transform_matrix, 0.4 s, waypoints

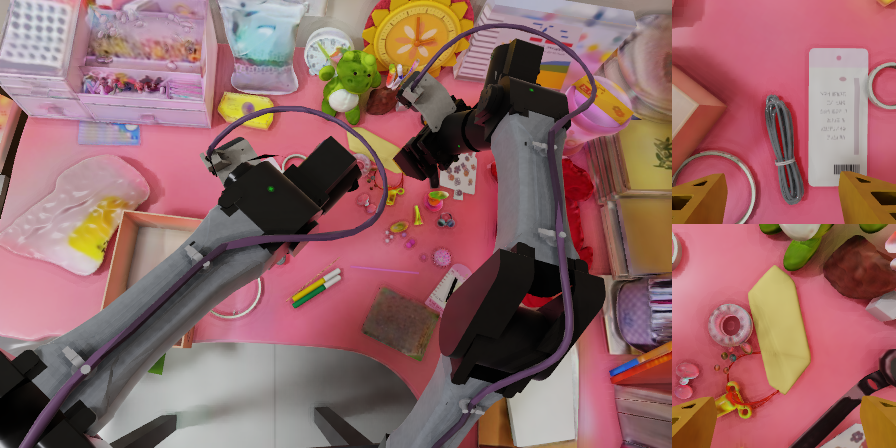R 492 -294 101, 32 34 -89, 75 -66 1, 71. L 363 -41 127, 36 20 -91, 53 -85 2, 52. Camera 169 -63 755, 27 -14 -95, -4 -99 14
right matrix: 0.583 0.749 0.315 0.492 0.668 -0.663 0.339 -0.294 0.462 0.013 -0.887 0.101; gripper: 0.071
left matrix: 0.769 0.528 0.361 0.363 0.487 -0.849 0.205 -0.041 0.415 0.019 -0.910 0.127; gripper: 0.052

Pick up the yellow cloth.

right matrix: 0.471 0.845 0.251 0.505 0.731 -0.534 0.426 -0.287 0.494 -0.017 -0.869 0.069; gripper: 0.064
left matrix: 0.700 0.638 0.321 0.366 0.572 -0.770 0.282 -0.049 0.427 -0.014 -0.904 0.080; gripper: 0.046
